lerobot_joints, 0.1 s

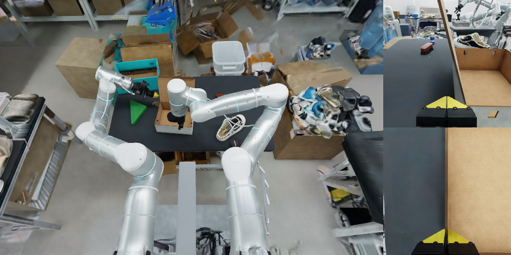R joints -18 38 6 132 -88 14 101, 619 77 92, 1 1 -100, 99 -11 1, 2. L joints 69 62 9 51 45 -7 16, 871 267 131, -10 -87 -48, -99 11 1, 0. Camera -117 -18 1266, 53 2 -85, 0 -100 -2
{"right_j1.pos": -18.3, "right_j2.pos": 38.3, "right_j3.pos": 6.1, "right_j4.pos": 131.7, "right_j5.pos": -88.3, "right_j6.pos": 13.5, "right_j7.pos": 101.4, "right_grip.pos": 3, "left_j1.pos": 69.5, "left_j2.pos": 61.9, "left_j3.pos": 9.2, "left_j4.pos": 50.7, "left_j5.pos": 45.0, "left_j6.pos": -7.0, "left_j7.pos": 16.4, "left_grip.pos": 0}

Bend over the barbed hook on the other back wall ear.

{"right_j1.pos": -18.5, "right_j2.pos": 38.1, "right_j3.pos": 5.8, "right_j4.pos": 131.5, "right_j5.pos": -88.1, "right_j6.pos": 13.5, "right_j7.pos": 101.5, "right_grip.pos": 0, "left_j1.pos": 71.0, "left_j2.pos": 62.4, "left_j3.pos": 8.7, "left_j4.pos": 51.5, "left_j5.pos": 45.9, "left_j6.pos": -5.6, "left_j7.pos": 16.2, "left_grip.pos": 0}
